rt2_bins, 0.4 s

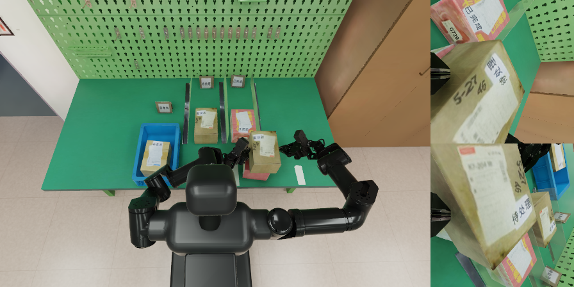R 449 -385 204, 39 65 -65, 86 -51 0, 0. L 445 -202 205, 62 -60 -50, -70 -72 -1, 0. Camera -170 -5 1337, 50 -2 -86, -1 -100 1

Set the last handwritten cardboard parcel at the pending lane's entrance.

0 128 128 148 129 127 126 254 129 129 147 129 128 129 255
